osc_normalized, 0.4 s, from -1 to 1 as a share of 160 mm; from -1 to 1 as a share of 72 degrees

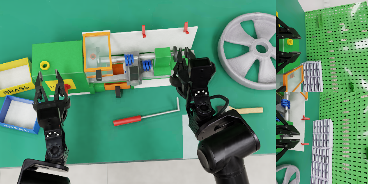R 563 -101 243, 96 7 -28, 8 -100 0, 10. L 503 269 248, 99 16 2, 16 -98 -11, 36. Camera 139 38 1089, 35 -1 -94, -3 -100 0

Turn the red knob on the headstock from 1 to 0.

[-0.350, 0.321, -0.205, -0.017, 0.161, 0.019, 1.00, -0.317, -0.108, -0.538, -0.056, 0.068, -0.043, 0.32]
